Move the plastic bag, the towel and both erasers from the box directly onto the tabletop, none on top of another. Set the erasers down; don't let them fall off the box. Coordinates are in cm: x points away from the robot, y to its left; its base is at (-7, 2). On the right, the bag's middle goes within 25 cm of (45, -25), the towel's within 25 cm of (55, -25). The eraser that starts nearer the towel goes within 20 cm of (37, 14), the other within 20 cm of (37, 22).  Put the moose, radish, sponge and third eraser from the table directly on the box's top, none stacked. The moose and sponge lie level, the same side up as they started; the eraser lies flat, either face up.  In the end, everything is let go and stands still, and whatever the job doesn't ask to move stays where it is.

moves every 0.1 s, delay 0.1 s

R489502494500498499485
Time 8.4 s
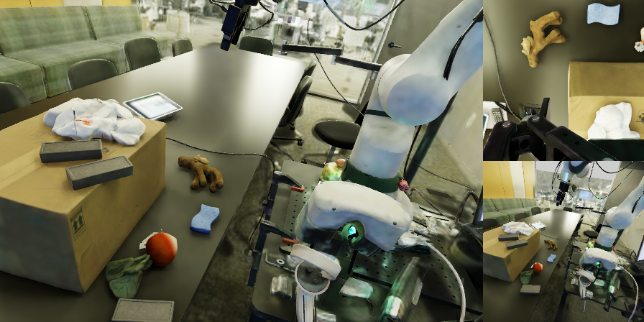C531 R497536451482598506480502402091e613450393

R479503488500497498485
R467506481500494497488
R457507478500493496500
R451509477499493495500
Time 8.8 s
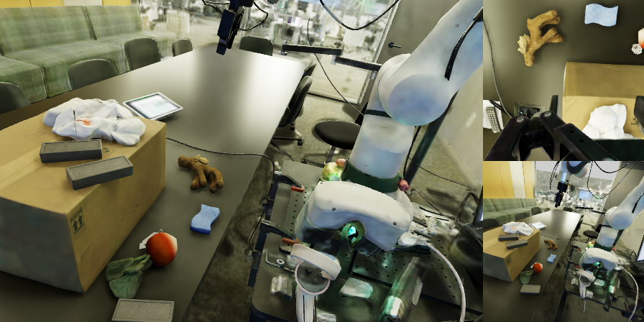C531 R493538447483598506484503401076e610449394

R461506484499496497500
R461508485499496496500
R461509484499496496500
R456510480499494496500
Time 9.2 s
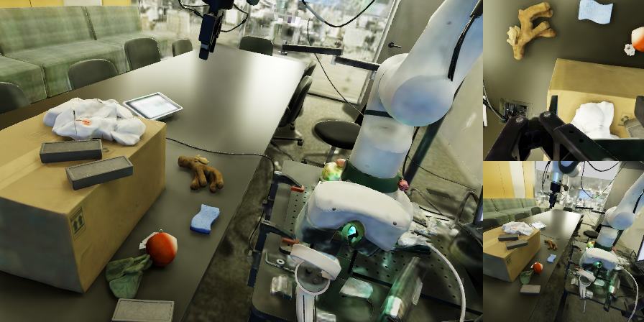C531 R483541441487599505492504400076e600447397

R464508484499496497500
R463510483499496496500
R461511483499495496500
R457513480499494495500
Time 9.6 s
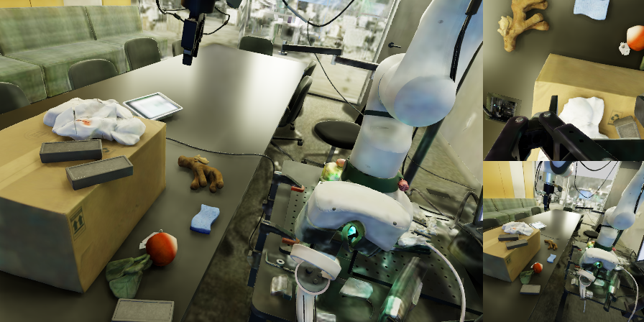C531 R474544436490599505498505400076e589447399

R465510483499496496500
R464512483499495495500
R463513482500495495500
R460515480500494494500
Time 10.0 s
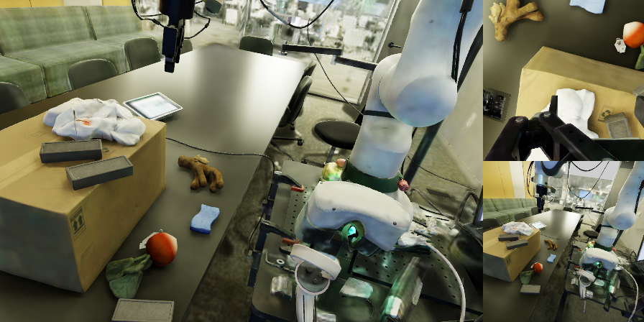C531 R464549430493600505505505400076e579448400

R468511484500495495500
R467513485500495494500
R466514485501494494500
R462516483501493494500
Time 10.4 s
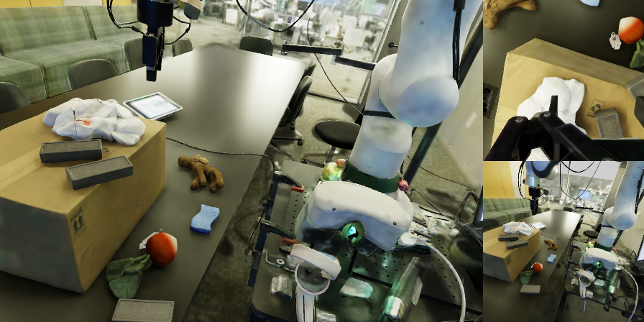C531 R455554424496600504510504401076e568451401

R469512487501494495500
R468514487502494494500
R466516488503493494500
R462518485503492493500
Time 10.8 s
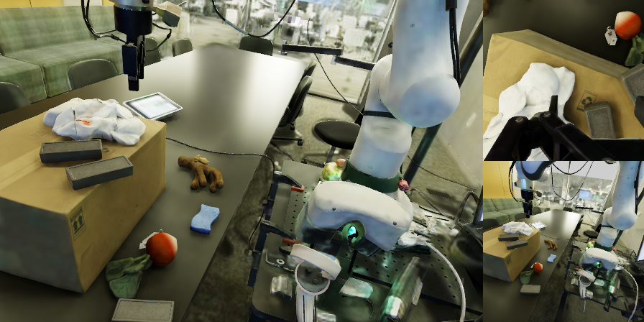C531 R446559419499600504516504401076e558455401

R469514489502493494500
R467516488502493494500
R465517488503492494500
R462518486503491494500
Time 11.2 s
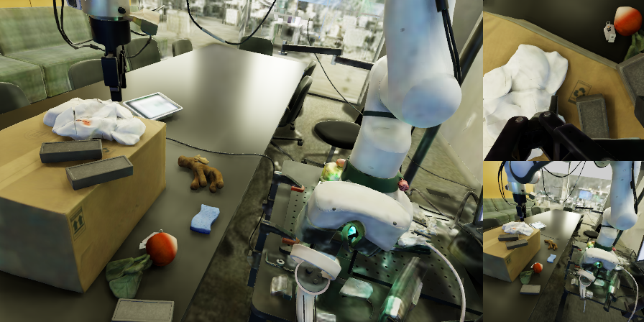C531 R438565414503600505522505403076e548460401

R459521484503490494500
R457523483503490494500
R465518488503492495500
R466518490503493495500
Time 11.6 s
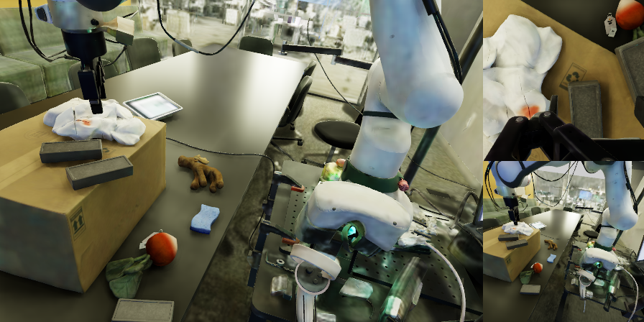C531 R428571407507599508530505405076e537468400

R468516491503493495500
R474510494503494496500
R475510494503494496500
R478509495502494497500
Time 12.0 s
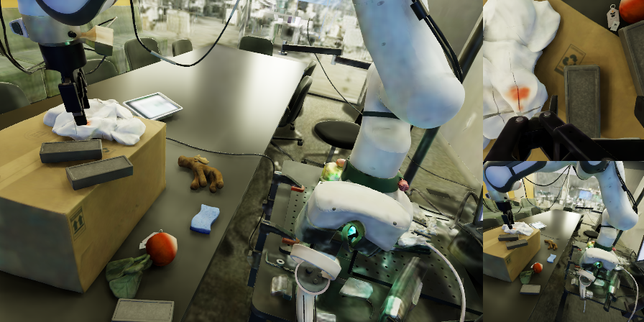C531 R421577404510599510535506406076e529477398

R480507496502495497500
R482506497502495497500
R484505497502495497500
R486504497502496498500
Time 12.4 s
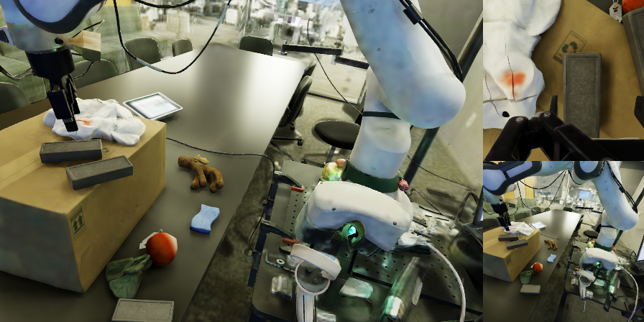C531 R416580402511599511538506408076e525483397

R488503498502496498500
R489502499502497498500
R489502499502497498500
R489502499502497498500
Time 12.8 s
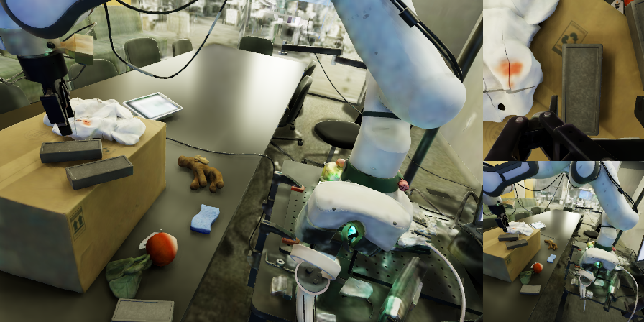C531 R414582400512599512540506408076e522487396

R490502499502497498500
R493501500502497498500
R495499502502497498500
R496498503502498499500
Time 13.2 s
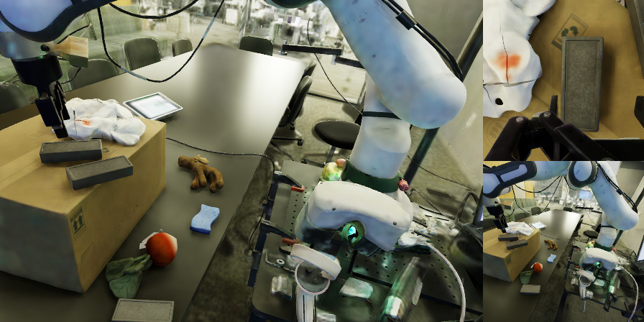C531 R412583399512599512541506409076e520490396

R497496503
R498496503
R498497502
R498499501
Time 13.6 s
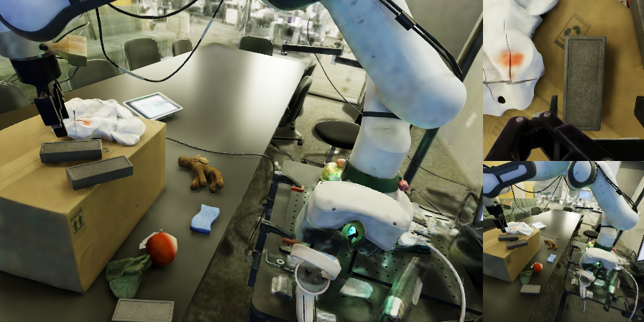C531 R411582400512598513541507409076e520491396

hold
hold
hold
hold
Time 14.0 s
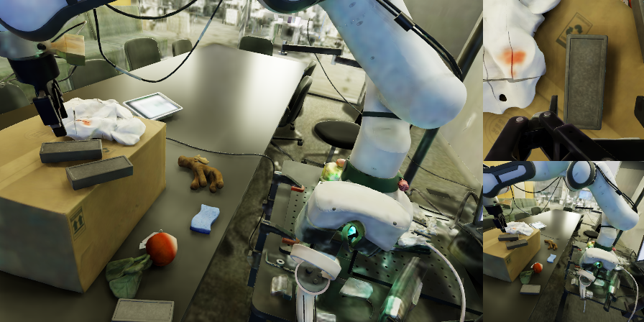C531 R411582400513598514542507410076e519492396

hold
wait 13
R502508504500500500491
R503517508500501500491
R503527508499502500493
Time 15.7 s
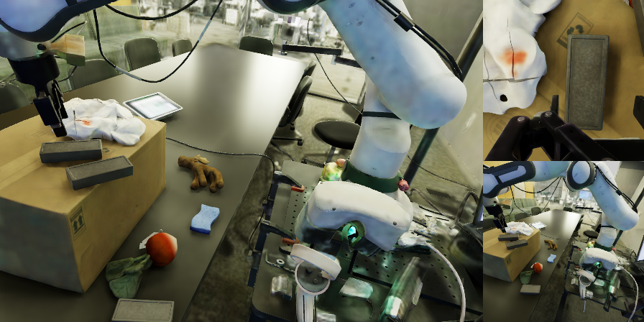C531 R411583400513598514542508410071e519492396

R501534506
R498529503
R498528501
R497525501499502502500
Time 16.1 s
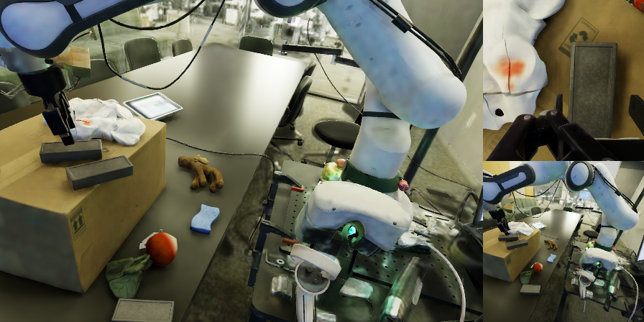C531 R413590403515598515542507409067e518494396

R497521501499502502500
R497519501499503502500
R497518501499503502500
R497517500499503503500
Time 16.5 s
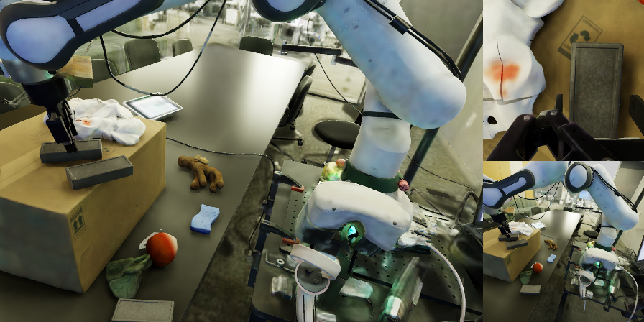C531 R413594403515598515542507409067e518495396

R497515500498503503500
R498515499498503503500
R498515500498503502500
R498516500499503502500
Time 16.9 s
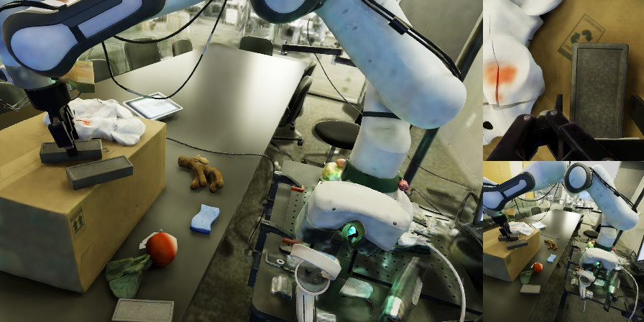C531 R413597404515598515542507410067e517496396

R497514499499503502500
R496511499499503503500
R496509498499503503500
R496507499499503503500
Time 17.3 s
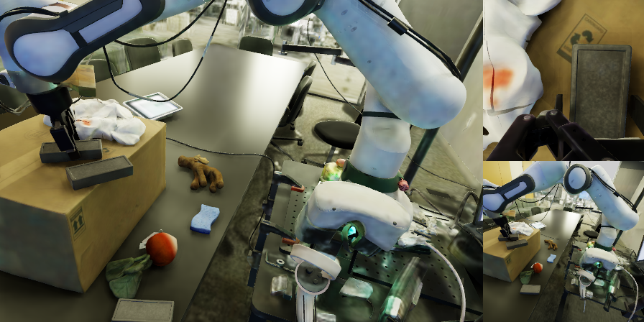C531 R414599404515598515542507410067e517497396

R497506499499503503500
R497506499499503502500
R498505499499502502500
R499504499
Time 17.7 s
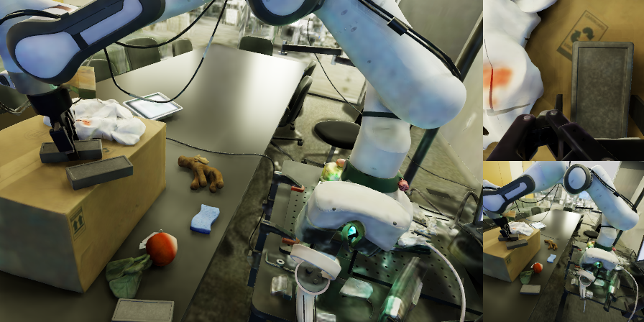C531 R413600404514598515541508409067e517497397

R499502498
R500501498
R500499497
R500499498
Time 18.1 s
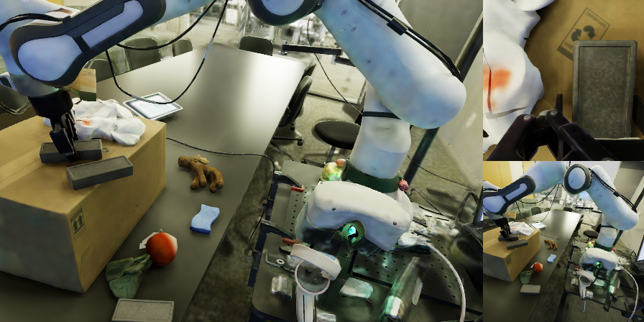C531 R413601404513598514540508409067e517497397

hold
hold
hold
hold
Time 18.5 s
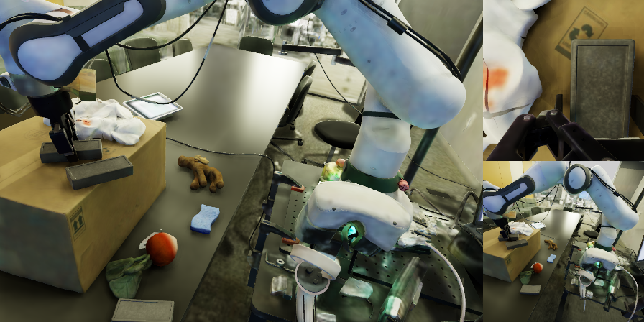C531 R413601404513598514540507409067e517497397

hold
R500499500500500500460
R500499500500500500460
R500499500500500500460
R500499500500500500460
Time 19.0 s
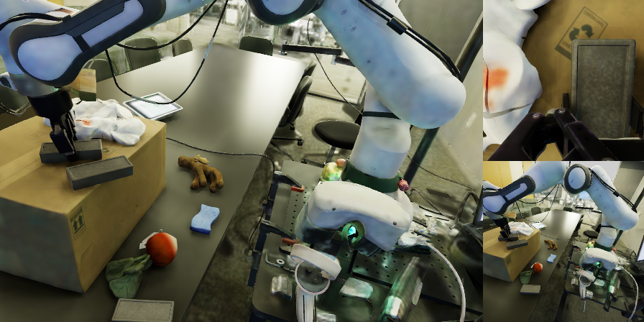C531 R413601404513598513540507409055e517497397

R500499500500500500460
R500499500500500500460
R500499500500500500460
hold
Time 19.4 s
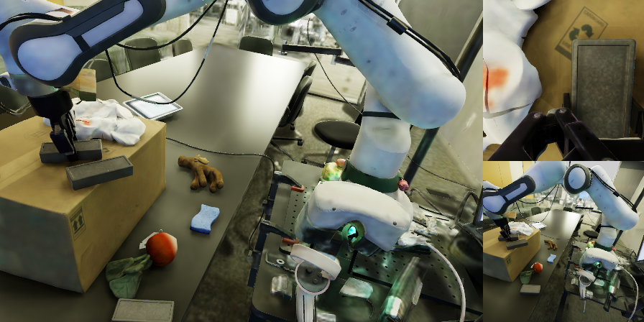C531 R413601404513598513540507409054e517497397

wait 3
R501487500500499499490
R501475500500497499490
R507454501500492499490
R514438502500486499490
R530432506500480498490
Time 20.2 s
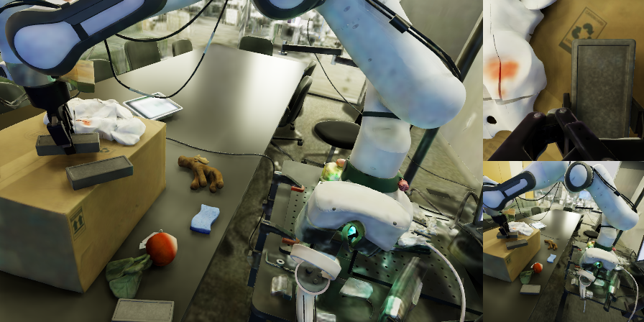C531 R412594403511598514542508410054e519493397

R546432509501477497490
R557448512501478497490
R563463513501480497490
R563476513501481498490
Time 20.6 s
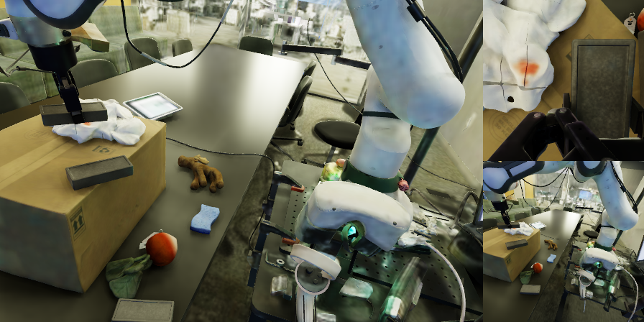C531 R419574405508599515558507419054e528478398

R549489510501486498490
R548497510501486499490
R548503511501485500490
R552506513501483500490
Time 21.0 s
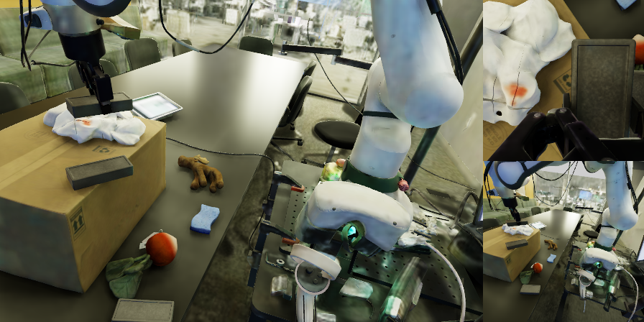C531 R432570407508598516568506427054e540466399

R542504511501487500490
R542507511501487500490
R541512512501485501490
R544519513501483501490
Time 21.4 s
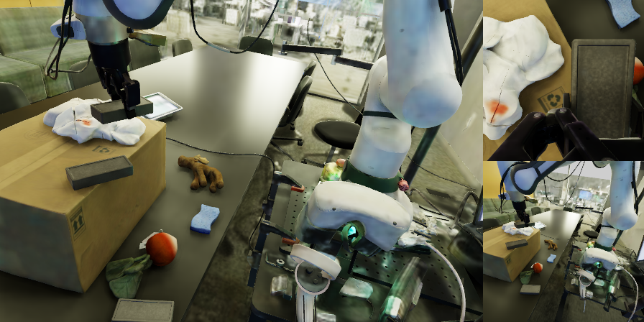C531 R444572410507598517576506435054e549460399

R536515511501487501490
R534519511500487500490
R531523511500485500490
R532529512501484501490
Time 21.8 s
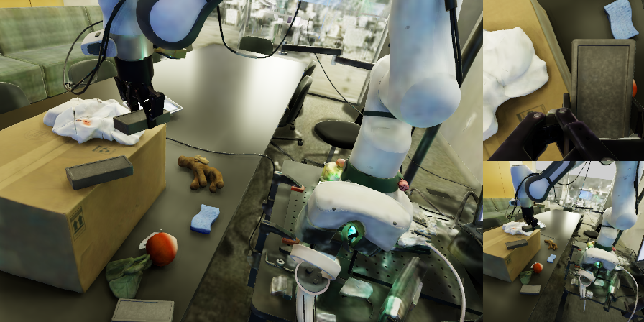C531 R454579413505598518583506445054e555456400

R525523511501487501490
R524526510501487501490
R521528511500485501490
R522533512500484501490
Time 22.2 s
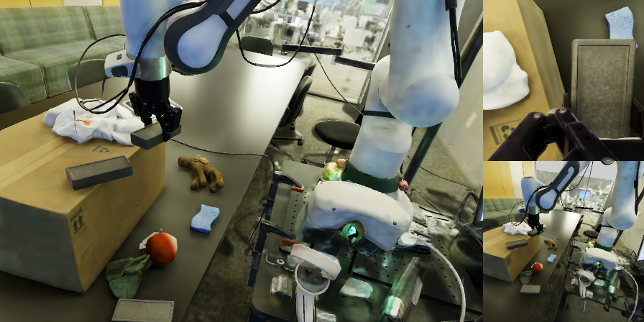C531 R461588415502598518589506455054e556455401

R517526511501487500490
R514531511501487500490
R510536511501486500490
R510543511500484500490
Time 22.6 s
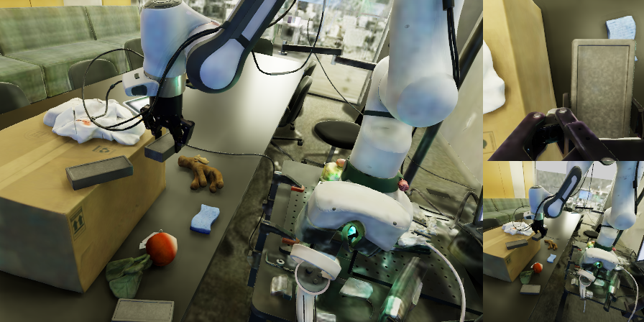C531 R467596417500598519594507466054e555456402

R507536510500487500490
R505539511500490500490
R503541511500491500490
R503546511500492500490
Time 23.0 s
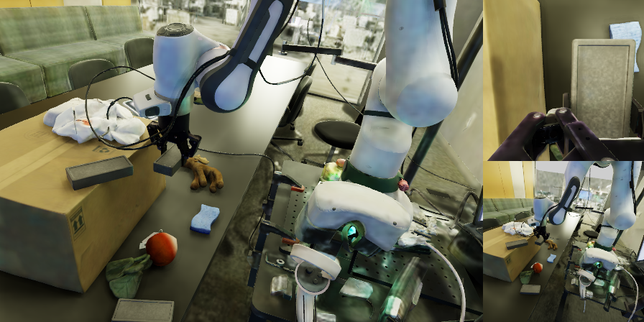C531 R471607418498598518597507476054e550459404

R502538509500494500490
R500541508501496500490
R498543507
R495548507
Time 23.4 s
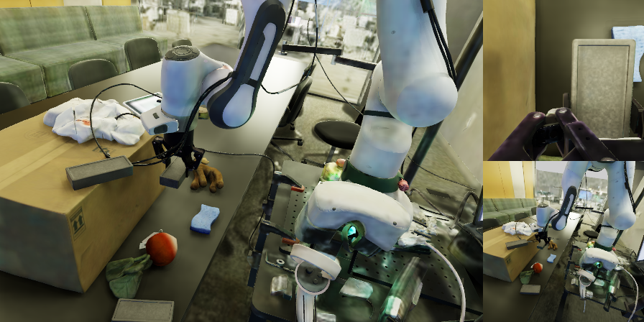C531 R473618420497598517598506481054e543464406

R493540506
R491543507
R490545507
R489550508
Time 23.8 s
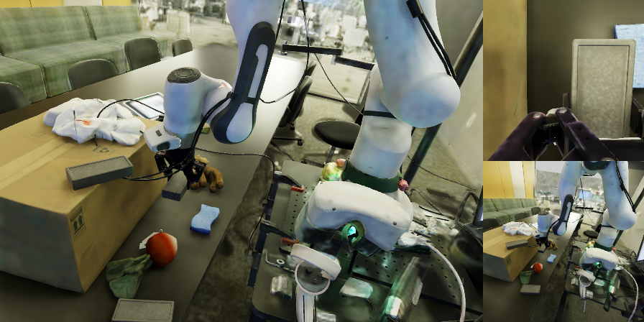C531 R474630421498599517598506481054e535471406

R489554508
R488557509
R487547508
R486545508
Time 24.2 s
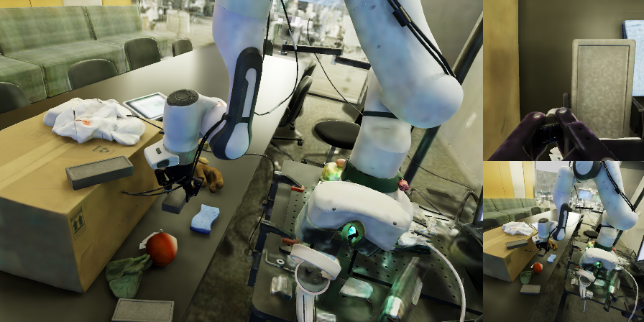C531 R474643421498599517598505481054e526481405

R486542508
R487533508502499502490
R488531507502498502490
R489529507502498501490
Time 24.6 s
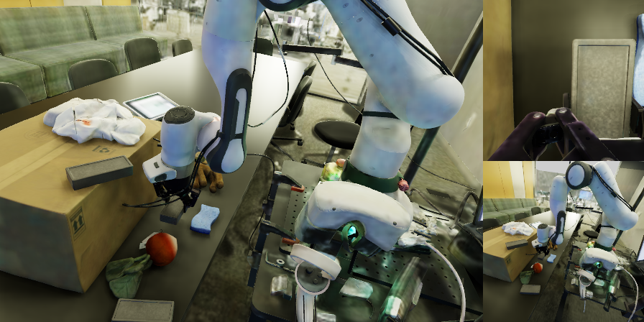C531 R473653422498599516598505481054e520490404

R490525507502498501490
R491523506
R492521506
R493519506
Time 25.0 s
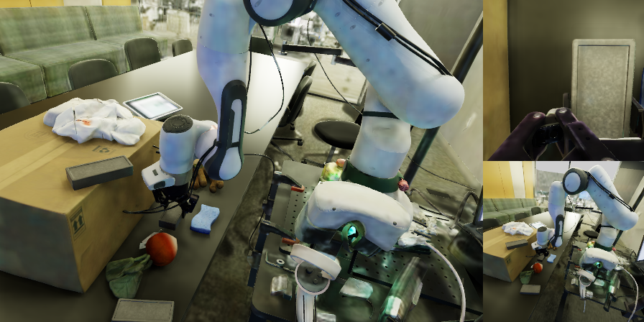C531 R472659422498599516598505481054e518496404

R493516506503499501490
R493515506503499501490
R493515505502499501490
R494515505
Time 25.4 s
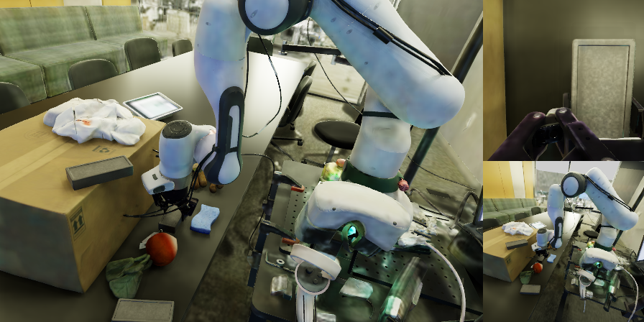C531 R471662422498599517598505481054e516499403

R494514505
R495511505
R495509506
R495507506
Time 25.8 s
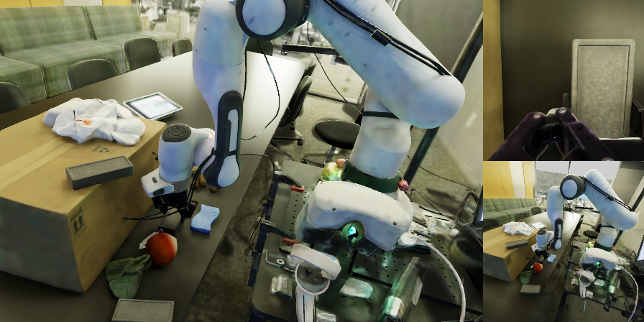C531 R471665422498599516598505481054e516501403

R495506506
R495505506
R496505504
R497504502
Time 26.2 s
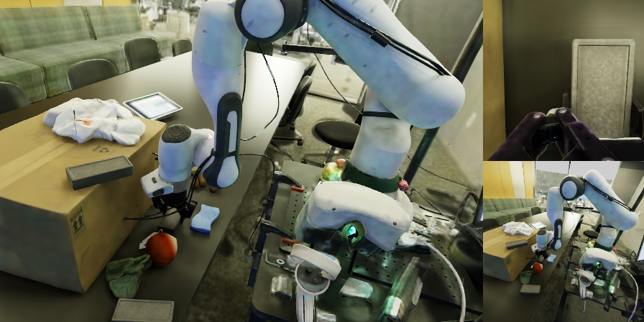C531 R470665423497599517598506481054e515502403

R498503500
hold
hold
hold
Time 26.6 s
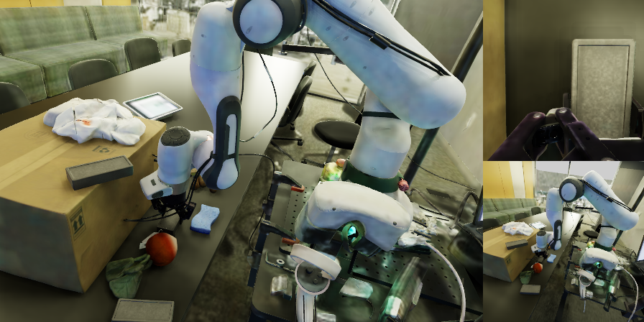C531 R470666424497598518598507482054e515504402

hold
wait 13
R501498500500500500519
R501498500500500500519
R501498500500500500519
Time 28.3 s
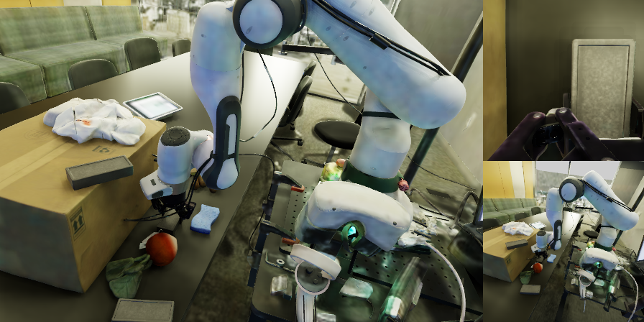C531 R470666424497598518598507482057e515504402

R501497500500500500513
R502485498500500500505
R502473496
R507452496
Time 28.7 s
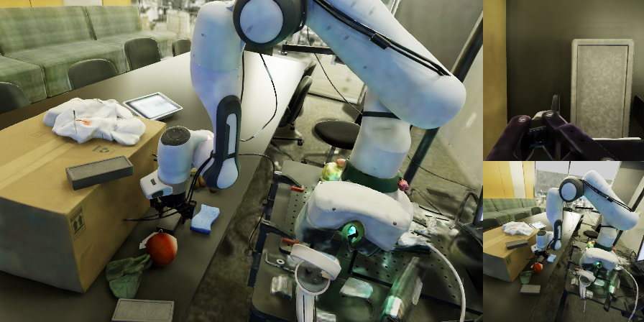C531 R470665424496598518598507482073e515502402

R513435496
R523424498499501499500
R532418500
R542418501492501498500
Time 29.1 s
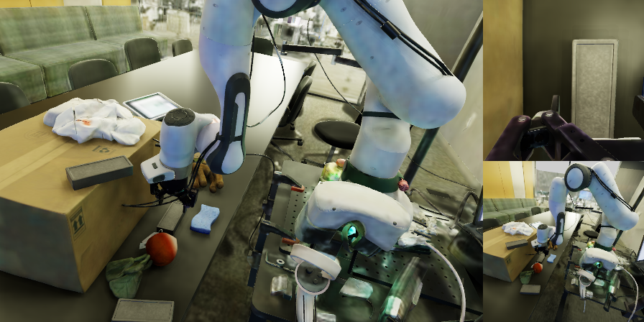C531 R470650423494598517598509481073e521489403

R537440501492500498500
R539445503488501498500
R531461505491500498500
R536471505489500498500
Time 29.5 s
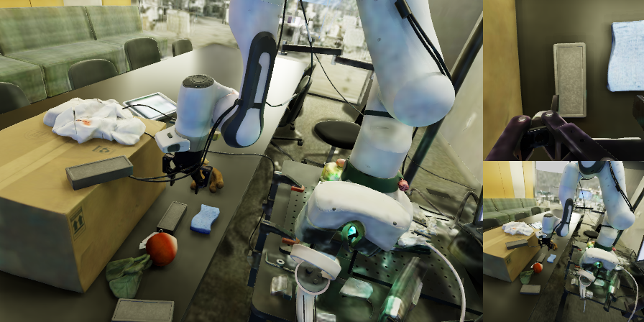C531 R479632423494599508597508478073e536472413

R541477508487500499500
R544481508486501499500
R540499512486501500500
R534516514486501500500
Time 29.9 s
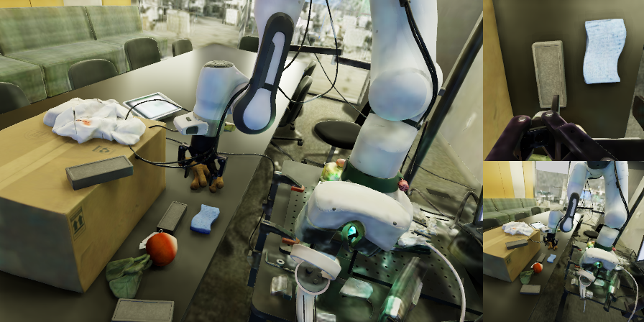C531 R489626425494600495596505474073e548467426

R523522509488500501500
R511531503487500502500
R502536499487500503500
R495531497489500503500
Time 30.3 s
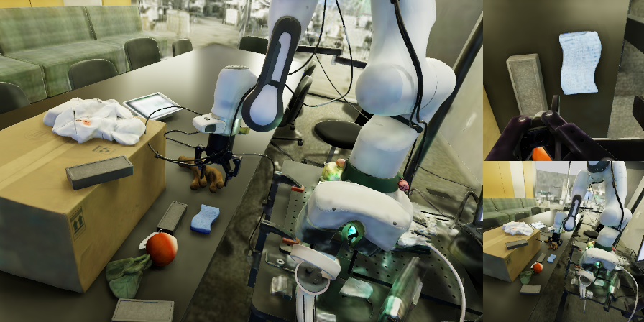C531 R499631430494599485596501472073e554470438

R491531499490500503500
R489528500491500503500
R488524501492500503500
R489523502492500503500
